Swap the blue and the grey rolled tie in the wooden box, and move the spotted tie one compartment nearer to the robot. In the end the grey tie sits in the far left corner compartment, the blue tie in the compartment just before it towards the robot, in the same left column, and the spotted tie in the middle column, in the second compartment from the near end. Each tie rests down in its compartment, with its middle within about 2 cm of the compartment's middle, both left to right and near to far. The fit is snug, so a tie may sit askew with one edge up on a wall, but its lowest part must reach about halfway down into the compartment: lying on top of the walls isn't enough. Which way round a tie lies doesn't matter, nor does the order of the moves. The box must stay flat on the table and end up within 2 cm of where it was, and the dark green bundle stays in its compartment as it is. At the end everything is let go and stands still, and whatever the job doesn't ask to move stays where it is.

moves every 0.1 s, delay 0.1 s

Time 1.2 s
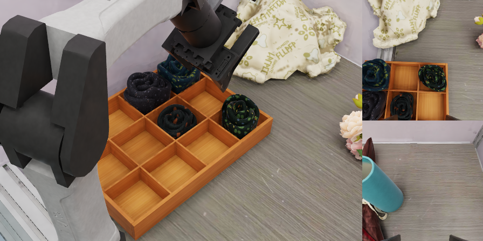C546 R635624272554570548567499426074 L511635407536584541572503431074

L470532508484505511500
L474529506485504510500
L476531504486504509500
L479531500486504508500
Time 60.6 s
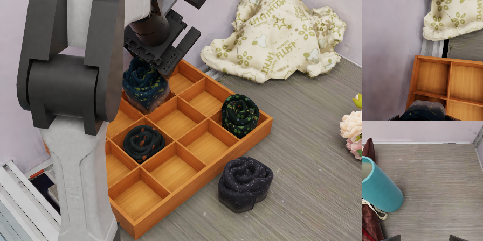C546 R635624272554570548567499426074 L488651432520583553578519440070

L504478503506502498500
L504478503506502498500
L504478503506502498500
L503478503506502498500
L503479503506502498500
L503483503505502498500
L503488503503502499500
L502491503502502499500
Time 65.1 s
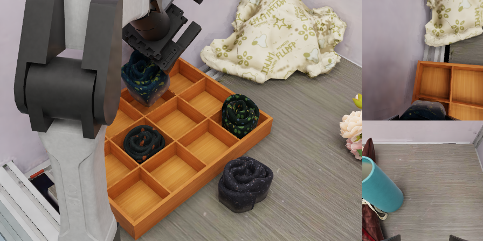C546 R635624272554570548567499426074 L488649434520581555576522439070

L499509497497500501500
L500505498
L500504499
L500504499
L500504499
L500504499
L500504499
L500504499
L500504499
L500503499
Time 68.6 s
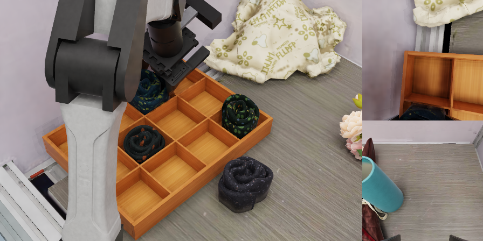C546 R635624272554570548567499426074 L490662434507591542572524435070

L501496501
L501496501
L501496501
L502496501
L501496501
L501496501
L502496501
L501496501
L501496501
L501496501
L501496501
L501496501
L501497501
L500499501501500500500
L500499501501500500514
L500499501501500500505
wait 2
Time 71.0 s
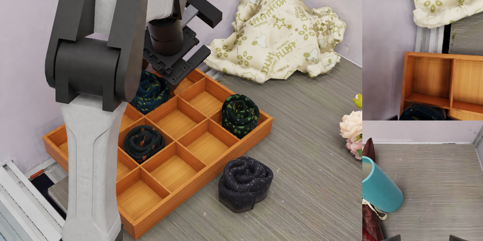C546 R635624272554570548567499426074 L491659435508590543572524435074

L513456497
L510458490
L504472489
L500485490498498501500
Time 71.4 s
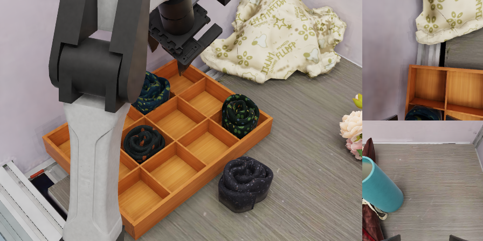C546 R635624272554570548567499426074 L496649437510589545572524435074

L496494492497498501500
L496494494
L497493497
L498492499
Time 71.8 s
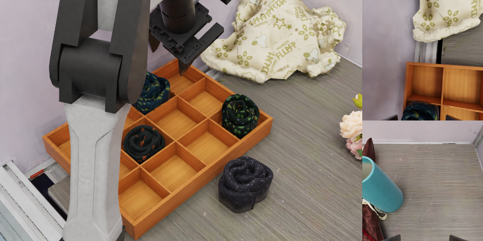C546 R635624272554570548567499426074 L496649435509590542572523434074

L498492500
L498492500
L498492500
L498492500
L498492500
L498492500
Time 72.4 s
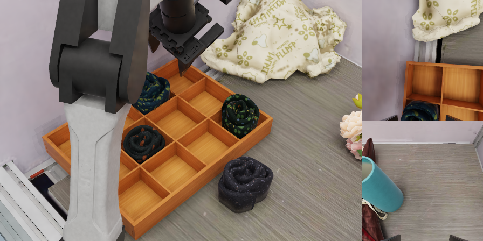C546 R635624272554570548567499426074 L496649434509590542572523434074

L498493500
L498495500
L499497500
L499497500
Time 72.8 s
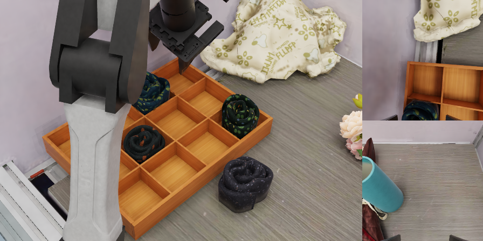C546 R635624272554570548567499426074 L496648434509590542572523435074

L499497500
L499497500
L499497500
L499497500
L499497500
L499497500
L499497500
L500497500
L507495488503500497500
L514494475505501495500
L516495472505501494500
L521497470506502493500
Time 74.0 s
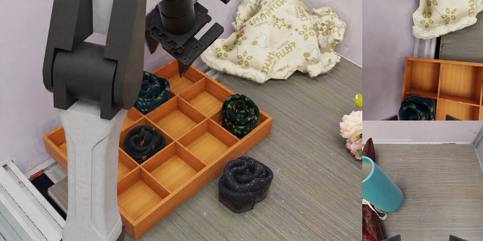C546 R635624272554570548567499426074 L496647429509590543573523436074

L524501473507502492500
L523506469506502492500
L524506466506502492500
L525503467507501491500
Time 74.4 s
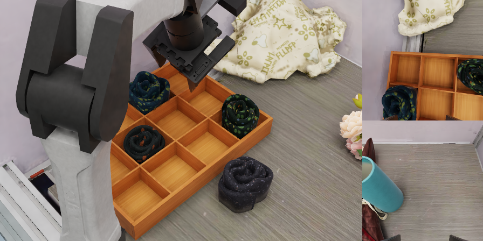C546 R635624272554570548567499426074 L501645416516587547573522435074

L523503470507501491500
L523503470507500491500
L522504469507500492500
L522506468506500492500
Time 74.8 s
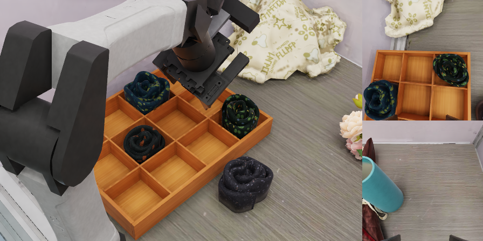C546 R635624272554570548567499426074 L508644404523583551573520435074

L522506467506500492500
L521506467506500492500
L520506468505499492500
L520507467505499492500
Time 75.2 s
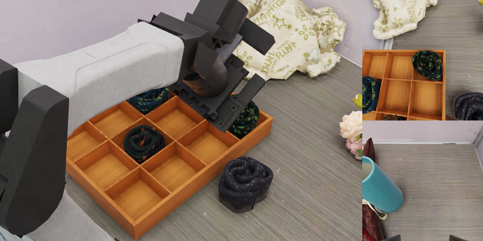C546 R635624272554570548567499426074 L514644391531578555573518434074

L520507467505498493500
L518509468504498494500
L518512471503497495500
L515515477501496497500
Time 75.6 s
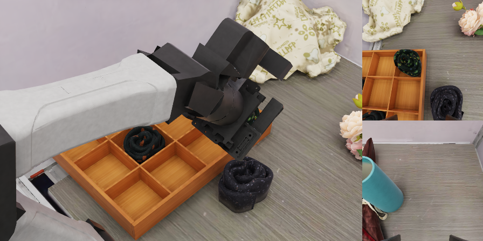C546 R635624272554570548567499426074 L520644379537573557572516433074

L513518480501496498500
L509516488500496499500
L506517491500497500500
L506516493500497501500
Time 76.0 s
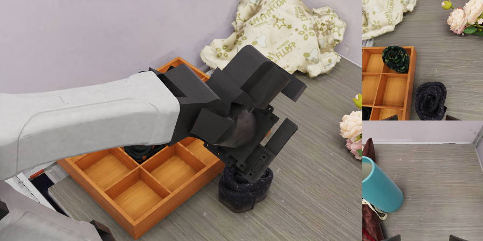C546 R635624272554570548567499426074 L523646373537572558574516434074

L506518492
L506519492
L504521493498499503500
L504521494498499504500
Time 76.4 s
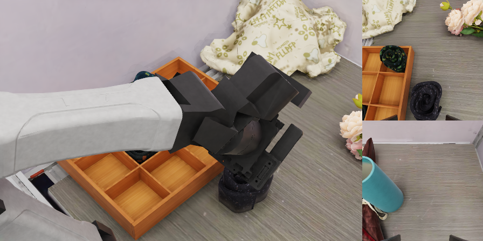C546 R635624272554570548567499426074 L525647371536572559575516435074

L503520495498499503500
L502515497
L500510499499500501500
L500510499
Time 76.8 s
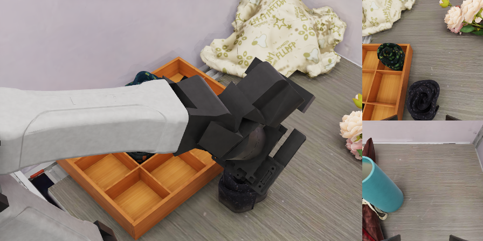C546 R635624272554570548567499426074 L525648370535573559575516436074

L500510499
L500510499
L501510499
L500510499
L500510499
L501510499
L500510499
L500510499
L500510499
L500510499
L500510499
L501508499
L502505500
